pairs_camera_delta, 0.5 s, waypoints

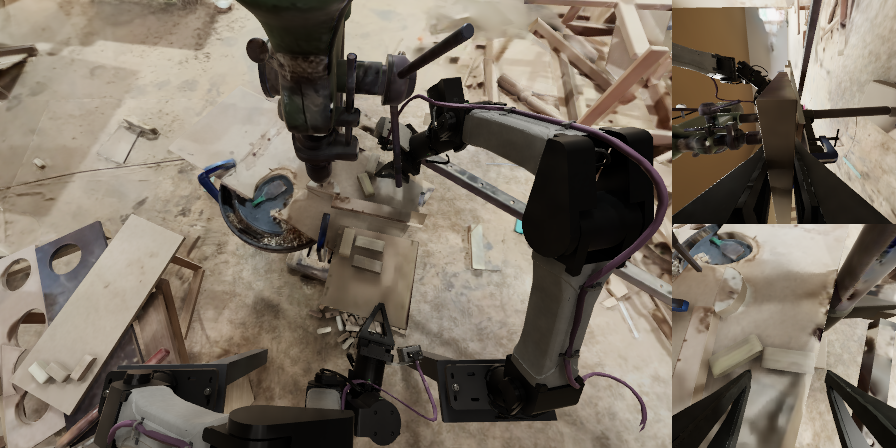R 116 -156 674, -66 12 74, 23 -91 35, 74. L 88 176 560, 24 -89 38, -3 39 92, 18. Camera 612, 1 -35 -94

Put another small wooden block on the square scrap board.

R: position x=-12 y=+5 z=+21 rotation rx=+0.6 ry=+0.3 rz=+0.0 grip=+1 | L: position x=+1 y=+1 z=+1 rotation rx=+0.3 ry=+0.4 rz=-0.4 grip=-18
